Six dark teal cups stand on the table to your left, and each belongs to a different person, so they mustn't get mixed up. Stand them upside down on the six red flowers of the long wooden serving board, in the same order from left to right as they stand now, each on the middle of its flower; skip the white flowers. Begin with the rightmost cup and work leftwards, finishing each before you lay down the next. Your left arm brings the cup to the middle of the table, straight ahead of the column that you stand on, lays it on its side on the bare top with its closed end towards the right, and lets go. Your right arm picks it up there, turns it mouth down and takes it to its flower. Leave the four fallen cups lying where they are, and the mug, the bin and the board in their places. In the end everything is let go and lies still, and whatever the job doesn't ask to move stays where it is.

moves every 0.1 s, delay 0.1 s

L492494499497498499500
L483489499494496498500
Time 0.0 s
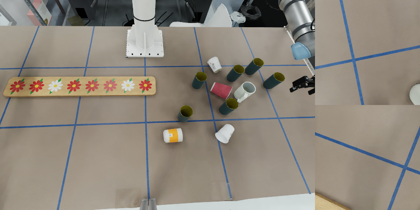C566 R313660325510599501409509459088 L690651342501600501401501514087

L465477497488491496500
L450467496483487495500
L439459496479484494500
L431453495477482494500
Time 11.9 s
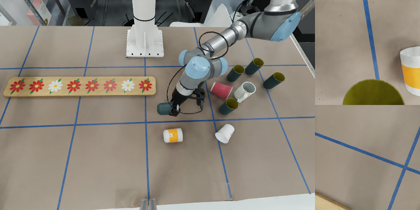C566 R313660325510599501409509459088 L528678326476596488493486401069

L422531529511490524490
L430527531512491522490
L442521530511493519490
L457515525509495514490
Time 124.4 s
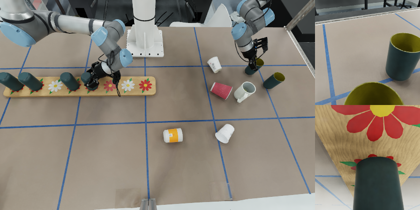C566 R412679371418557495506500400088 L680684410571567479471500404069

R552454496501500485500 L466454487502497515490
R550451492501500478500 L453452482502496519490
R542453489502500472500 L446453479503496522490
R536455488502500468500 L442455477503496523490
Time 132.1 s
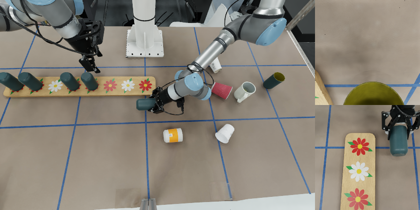C566 R450632358523597501505500400088 L503689337434575497506500400069

L500519500
L500517500
L500515500
L501511500
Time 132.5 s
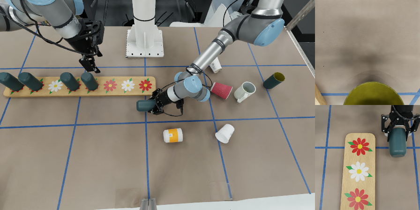C566 R450632358523597501505500400088 L503693337434575497506500400069

L501508500
L501505500500500500519
L500503500500500500519
L500502500500500500519
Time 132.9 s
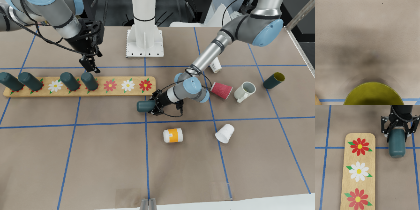C566 R450632358523597501505500400088 L503695337434575497506500400069

L500501500500500500519
L500501500500500500518
hold
hold
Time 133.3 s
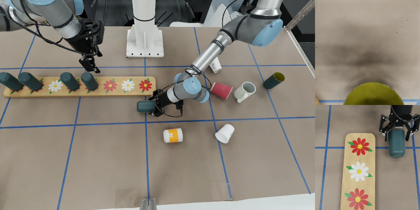C566 R450632358523597501505500400088 L503696337434575497506500400088

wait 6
L508491500
L517481501
L533464503
L549451503499501499500
L562444508499501495500
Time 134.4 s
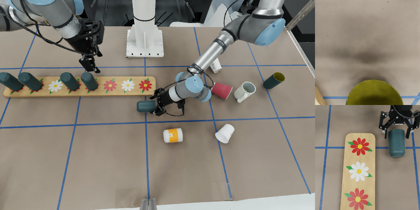C566 R450632358523597501505500400088 L506692337434575497506501400088

L572441513498502492500
L558454512498502493500
L561454515498502491500
L564454518498503490500
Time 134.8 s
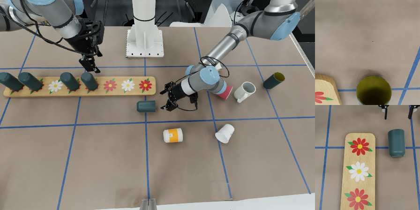C566 R450632358523597501505500400088 L520679340438578497504499400088

L571451520497503488500
L558461516498503490500
L561458517498503489500
L564456518498503489500
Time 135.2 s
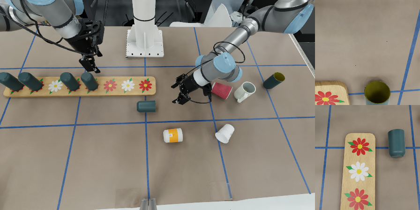C566 R450632358523597501505500400088 L537668344446584497501497400088

L571452520497503488500
L557461517498502490500
L561459518498503490500
L564457519498503489500
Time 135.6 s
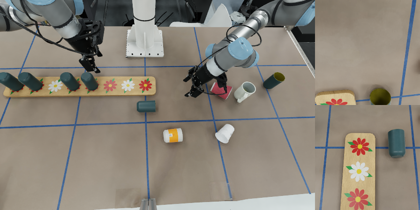C566 R450632358523597501505500400088 L550659348453588496499495400088

L571452521497503488500
L557461517498502490500
L560458518497503489500
L563456519498503489500
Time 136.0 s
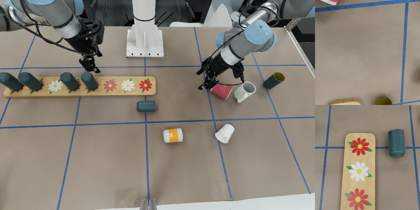C566 R450632358523597501505500400088 L565649353461592496496493400088

L570452521497503488500
L557461517498502490500
L560459518498503490500
L563457519498503489500
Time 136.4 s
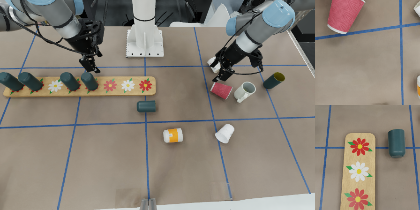C566 R450632358523597501505500400088 L579639357469595494493492401088

L570452521497503488500
L576448523497503487500
L560459518498503490500
L555463517498502490500
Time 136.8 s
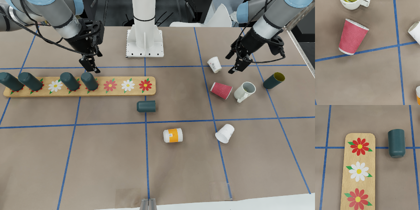C566 R450632358523597501505500400088 L595628361478597493489491401088

L551466516498502491500
L543470514498502492500
L538474512499502493500
L526482508499501495500
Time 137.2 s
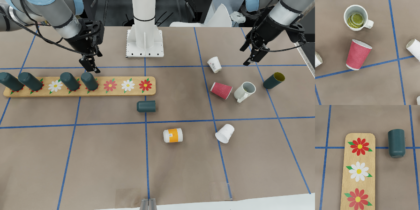C566 R450632358523597501505500400088 L607620365485599492487490401088

L517488505
L510493503
L505496502
L503498501
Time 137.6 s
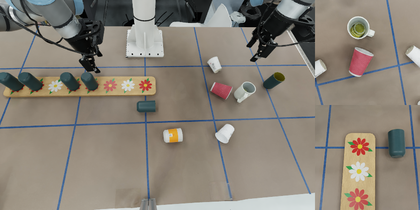C566 R450632358523597501505500400088 L612617367489599492486490402088

L502499501
L502499501
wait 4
R503503498
R512511491500500499500
R525524481500500497500
R541540471499499495500
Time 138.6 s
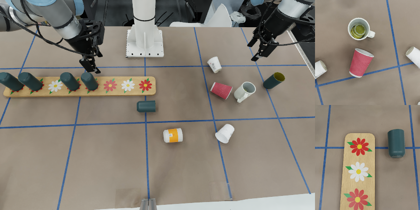C566 R451633358523597501505500400088 L613616367489599491486490402088

R554555463499499493500
R564569458500499492500
R570579457500500490500
R571585459501500489500
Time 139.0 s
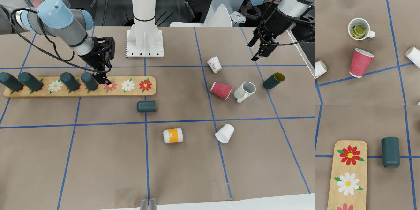C566 R462644349528596501506499400088 L613616367489599491486490402088

R568587464501500489500
R562584470501500489500
R553576477501500490500
R543564484501500492500
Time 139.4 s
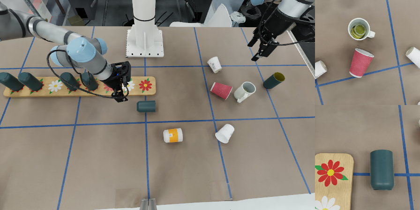C566 R479665340536593502506499400088 L613616367489599491486490402088

R531548490501500494500
R520531495501500496500
R512518498
R506510500
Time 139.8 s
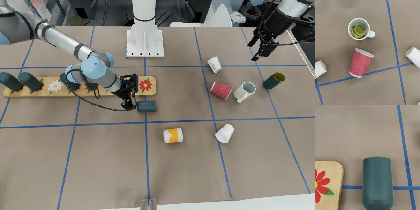C566 R487677337541591502506500400088 L613616367489599491486490402088

R503505500
R502503501
R502501501
hold
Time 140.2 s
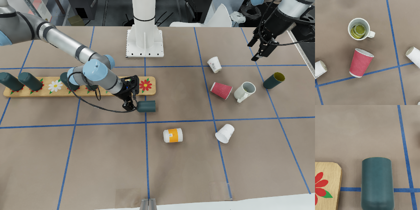C566 R488679337542591502505500400088 L613616367489599491486490402088

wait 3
R503505499
R505510498
R507515497
R508518497500501500500
R509519497
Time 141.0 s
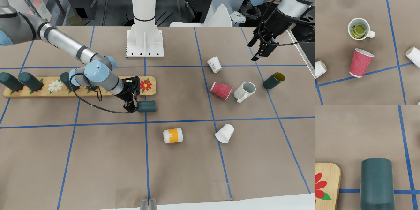C566 R489681337542591503506500400088 L613616367489599491486490402088

R509520497
R509520498
R510520498
R510520499
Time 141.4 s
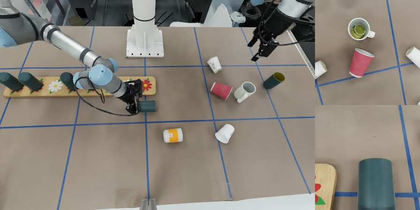C566 R492686336542591502505500400088 L613616367489599491486490402088

R510520499
R509521500
R509521500
R509521500
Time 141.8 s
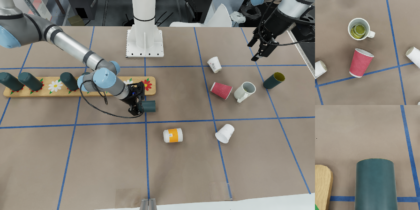C566 R494690336542591502505500400088 L613616367489599491486490402088

R509521500
R508517500
R507514500
R505510500500500500460
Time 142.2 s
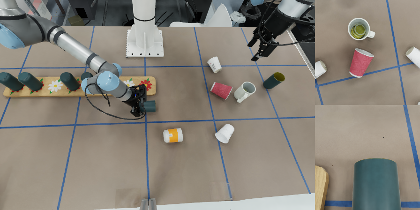C566 R496695336542591502505500400088 L613616367489599491486490402088

R503506500500500500460
R502503500500500500460
hold
R500501500500500500460
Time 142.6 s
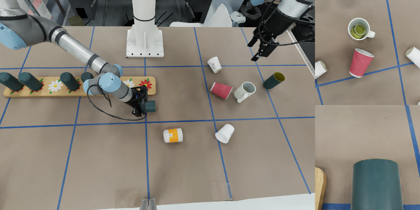C566 R497697336542591502505500400073 L613616367489599491486490402088

R500500500500500500460
R500500500500500500460
R500500500500500500460
hold
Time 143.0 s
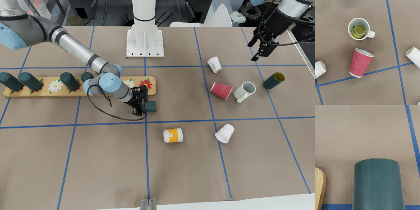C566 R497697336542591502505500400068 L613616367489599491486490402088

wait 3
R497490501499500502490
R496479502499500504490
R484465510499500512490
R472456516499500519490
R460453521499500526490
R453454526499500530490
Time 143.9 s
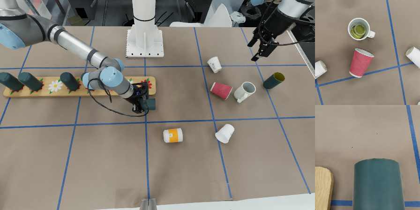C566 R494689339532595502505500400068 L613616367489599491486490402088

R448457529499500532490
R446459532499500533490
R445460534499500534490
R446459534498500534490
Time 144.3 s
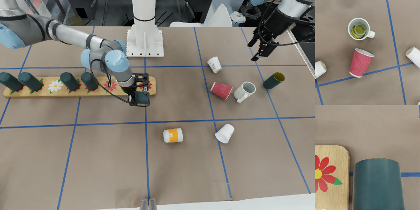C566 R483680344509600500504500400068 L613616367489599491486490402088

R447459534498499534490
R448459533498499534490
R453462530499499531490
R457465527499499528490
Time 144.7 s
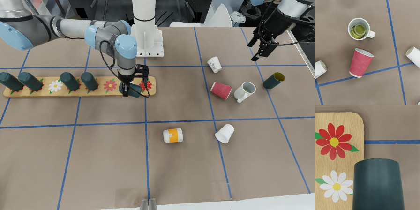C566 R471671352481598499504500400068 L613616367489599491486490402088

R466472521499499522490
R474478517499500517490
R483485511500500511490
R490491507500500507490
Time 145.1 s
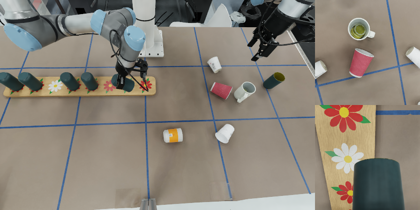C566 R462664357462592498505500400068 L613616367489599491486490402088

R494495504500500503490
R497497502
R499498501
hold
